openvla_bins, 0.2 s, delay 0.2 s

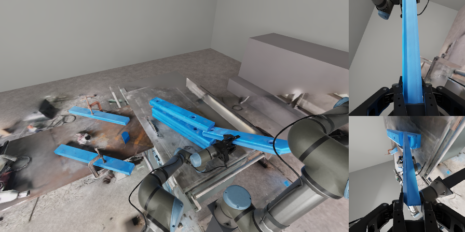R 634 152 785, -92 19 35, 31 90 31, 35. L 397 146 997, 92 -36 18, 28 89 35, 36. Camera 993, 0 -75 -66

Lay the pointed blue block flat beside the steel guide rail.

129 127 129 128 126 127 10 128 128 128 128 127 127 0
